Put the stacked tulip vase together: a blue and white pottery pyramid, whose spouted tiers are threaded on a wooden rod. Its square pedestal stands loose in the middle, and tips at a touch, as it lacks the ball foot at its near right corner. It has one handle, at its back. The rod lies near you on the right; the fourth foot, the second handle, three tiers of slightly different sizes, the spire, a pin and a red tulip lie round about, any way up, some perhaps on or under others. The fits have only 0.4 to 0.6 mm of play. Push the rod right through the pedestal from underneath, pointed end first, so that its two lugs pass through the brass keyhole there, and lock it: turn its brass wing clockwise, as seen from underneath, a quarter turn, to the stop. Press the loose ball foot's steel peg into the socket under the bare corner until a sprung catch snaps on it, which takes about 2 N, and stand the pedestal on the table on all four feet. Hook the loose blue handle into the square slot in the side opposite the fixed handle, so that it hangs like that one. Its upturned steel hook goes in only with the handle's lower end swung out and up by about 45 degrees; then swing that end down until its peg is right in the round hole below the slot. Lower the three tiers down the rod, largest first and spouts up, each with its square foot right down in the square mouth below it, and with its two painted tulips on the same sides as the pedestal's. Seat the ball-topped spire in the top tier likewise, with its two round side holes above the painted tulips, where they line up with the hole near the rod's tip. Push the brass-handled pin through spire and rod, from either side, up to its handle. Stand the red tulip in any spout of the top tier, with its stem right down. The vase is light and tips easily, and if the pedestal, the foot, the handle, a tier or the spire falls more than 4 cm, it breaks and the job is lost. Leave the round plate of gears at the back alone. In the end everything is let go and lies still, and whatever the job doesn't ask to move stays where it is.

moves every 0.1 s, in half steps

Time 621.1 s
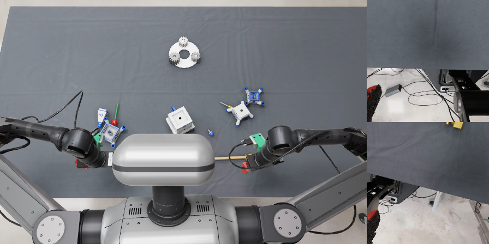C573 R566746284499599488596505527098 L435746286502599490600498502098

R502506502504494504495 L510502507504506496500
R506510506507490510500 L519506513508510495500
R508514505509490513500 L527508516510512493500
R510516505509492511500 L529508514510516493500
R508510501504496506500 L520506503506510494500
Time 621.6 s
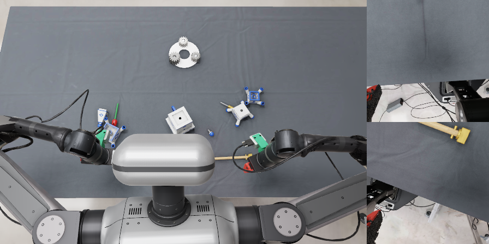C573 R567748286491599494593510536094 L439747291506600499600494493098

R508510501504496506500 L518506503506508494500
R508512507507492510500 L523508510508512493500
R511514509509492511500 L527510514508514493500
R513516509509494511500 L527510512508514493500
R513516509507492510492 L527510514510512493500
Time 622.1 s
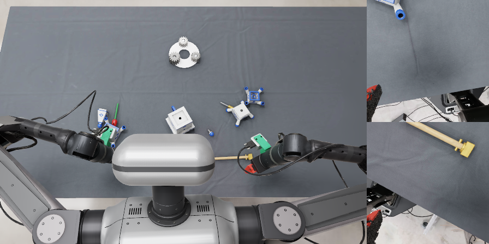C573 R568751288482598500587516546092 L444748295512599508598490483098

R514516507507492510492 L527508514510512493500
R514516507509492511495 L527508512510514493500
R514516507507492510500 L527508512510514493500
R514516507507494510495 L525510512508512493500
R514516507507494510495 L525510512508512493500
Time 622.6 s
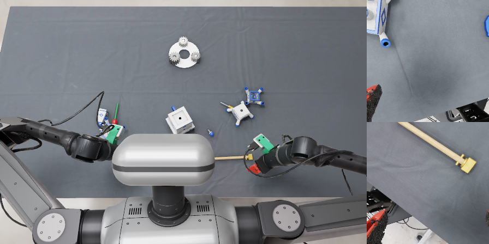C573 R569754290470595505579522557084 L449749300519597517595487470098

R516516505507492508500 L525510516508512493500
R516516507507492508500 L527510516508512493500
R512512503504496506500 L517508509506506494500
R512512503504496506495 L517510509506506494500
R510514507507492508495 L523510514508510493500
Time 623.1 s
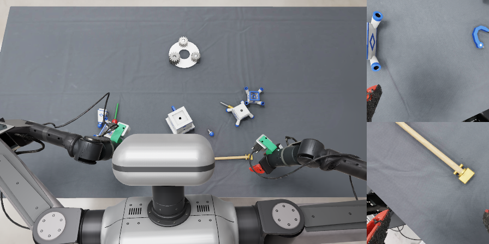C573 R570757292462592509572524565079 L454751304526594524591485460098

R512516507507492510500 L525510514508512493500
R512516503507492510500 L525510516508510493500
R512516503505492510500 L525512516510510493500
R514516503505492510500 L525512516510512493500
R512516505505494510500 L527512516508512493500
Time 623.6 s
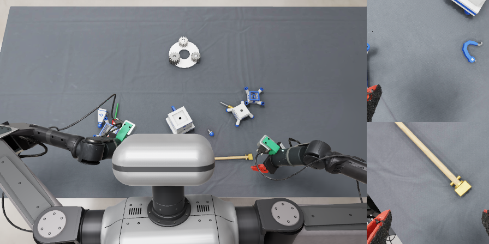C573 R571760294451586512563525574078 L460752308534589530585485449098

R512516503505494508500 L525510518508510493500
R510516503505492508493 L525512516508510493500
R508516505505490510493 L525512516510512493500
R508516507505492510500 L525512516510512493500
R508514505503496508500 L519510511506508494500
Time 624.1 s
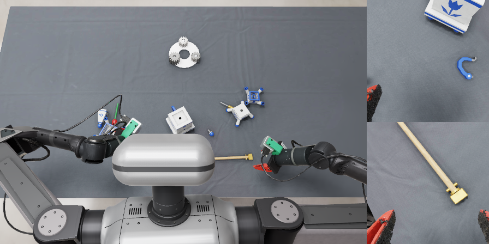C573 R573763295443581513554525581072 L465754313543583535578486438098

R506514502503494508500 L519510511506508494500
R506514504505492508500 L523510516508510495500
R506514506505492508500 L525512516508510493500
R502512504502494506500 L519510509506506494500
R502512504501494508494 L517512509506506494500
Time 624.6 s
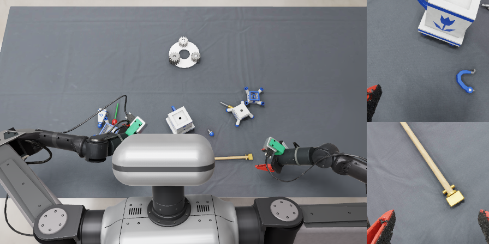C573 R574765296436576513546524586070 L470755317550578539572488431098

R502512506505492510494 L523510516508512495500
R504514506505494508500 L523512516508512495500
R502516504505492508500 L523510518510510493500
R502516504505490510500 L525512516508510493500
R502516504503492510500 L521512513506508494500
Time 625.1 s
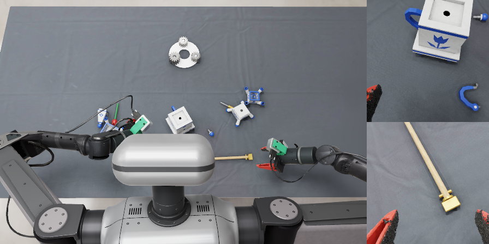C573 R575767298429570512537521591066 L475756321557571541564492423098

R502516506505490510494 L523510514508510493500
R504516506507488512494 L525512514510512493500
R502516502503492510500 L517512511506508494500
R502518504503492510500 L517510509504508494500
R502518506507486514500 L519510513506508494500
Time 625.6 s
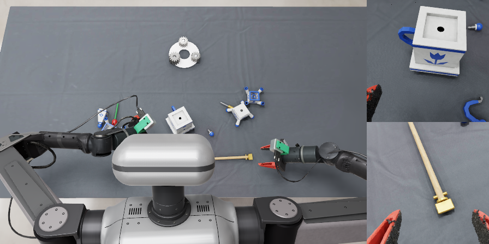C573 R577770299422562510526517595061 L480757325565564541556496417098

R502516506505490512500 L515510511506506496500
R498516506505490512493 L516508507504506496500
R500516506507486512493 L516508507504506496500
R502518506505488512500 L514508507504504496500
R498514506505492510500 L512508505502504496500
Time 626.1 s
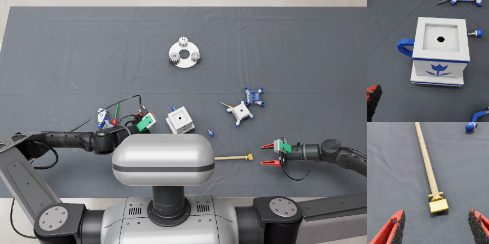C573 R578773301415553506515512598055 L482758327569560541552499414098

R498514504505492510495 L510508503
R498514504505490510495 L508506503500502498500
R498514506503492508500 L510506501502504498500
R496512506503492508500 L508506501
R498510504503492508500 L508506501
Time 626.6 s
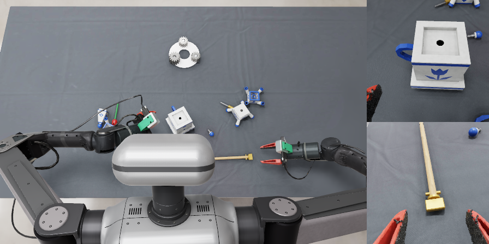C573 R579776302412547503507508599051 L484759328570559541550501413098

R498510504503494508500 L508506503500502498500
R496508504504494506500 L508506503
R496508502502494506495 L504506500
R498506502502496506495 L506504498
R498506504504496504500 L506504498500502498500
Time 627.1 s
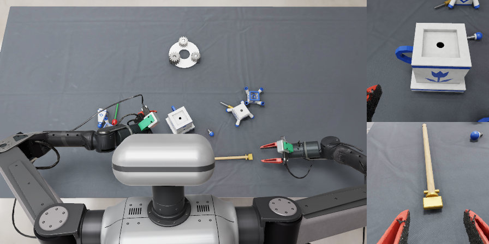C573 R580777303410543500503505600047 L484759329571558540549501413098

R496506502504496504500 L506504498
R496506502502496506500 L504506500
R496506502502494506500 L504504500
R496506502502494504500
R496506504502496504500
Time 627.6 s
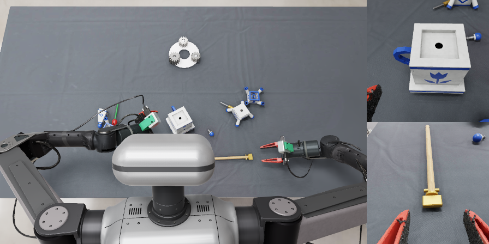C573 R580778303408540498499503600046 L485759329571558540549501413098

R498506504504496506500
R498506504504496506500 L502500502502502498500
R496506502502496504500
R496506502502496504500
R496506502502496504500
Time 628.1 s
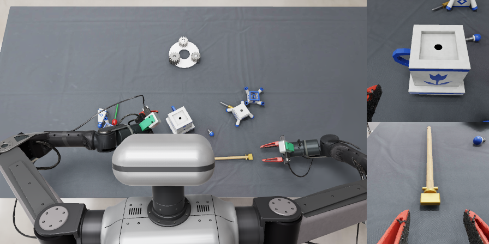C573 R581779304407537496496500600046 L485759329572557540548501412098

R496504502
R494502502
R496502500
hold
hold
hold
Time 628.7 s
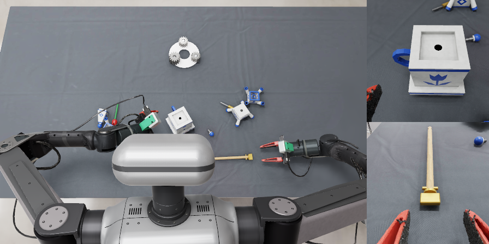C573 R580779304407536496495500600046 L485759329572557540548501412098

hold
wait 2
R492506497 L508510503
R486512495 L514520505498498500500
R480516495 L518526501
R484512497 L516518499
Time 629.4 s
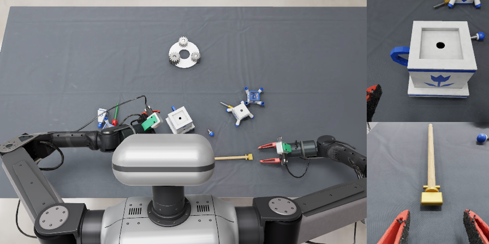C573 R579782303407536496495500600046 L487763330572557540548501413098

R482510495 L516518503
R480510495 L520518507
R478512495 L522520505
R482508495 L518514501
R482508497 L518512503
